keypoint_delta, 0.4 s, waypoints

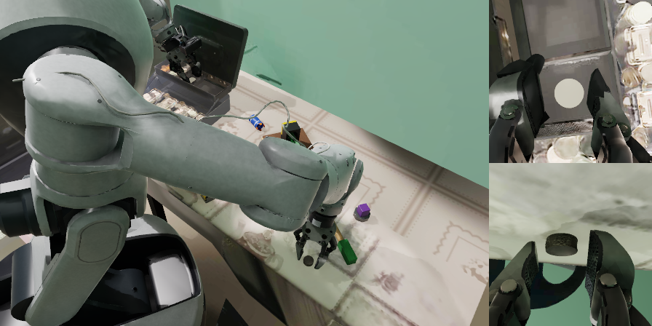R 154 832 438, -17 90 -39, 91 0 -41, 40. L -180 760 1084, 52 76 -39, -72 14 -68, 33. Camera 844, 0 74 67, 100 0 0

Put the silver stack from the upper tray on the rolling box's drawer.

R500500500496500502504500498 L500502500497501496504500502
